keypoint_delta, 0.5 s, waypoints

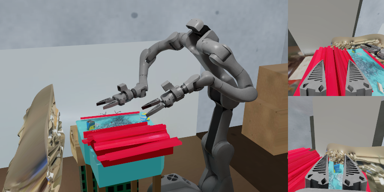R -273 720 1791, -75 9 -65, -65 0 76, 68. L 10 669 1578, -87 46 -19, -21 1 98, 99. Camera 865, 0 34 94, 100 0 0

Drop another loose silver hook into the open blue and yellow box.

R500501500503501498497500505 L500500500499500504501500495
